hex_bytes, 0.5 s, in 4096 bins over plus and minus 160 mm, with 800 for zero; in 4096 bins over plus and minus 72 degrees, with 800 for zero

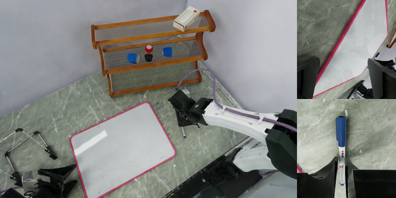R 158 748 223, -5 95 31, 98 0 18, 9. L -312 725 -5, 17 68 72, 15 -74 66, 80. Camera 767, 0 91 42, 100 0 0

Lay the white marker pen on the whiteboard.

83054965A8018027FDFFF8ADA505137FC80880817B
